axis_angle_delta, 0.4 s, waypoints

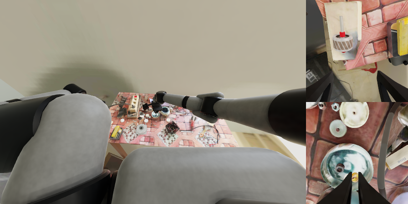R 536 35 25, -1 4 -100, 97 25 0, 8. L 379 426 127, -1 -1 -100, -39 -92 1, 59. Base. Camera 64 60 633, 70 0 -72, 0 -100 0

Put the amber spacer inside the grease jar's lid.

right position: -0.2 0.4 -0.8; gripper: 0.4
left position: 0.0 0.0 -0.1; rotation: 0.64 -0.76 0.10 0.4; gripper: 6.0
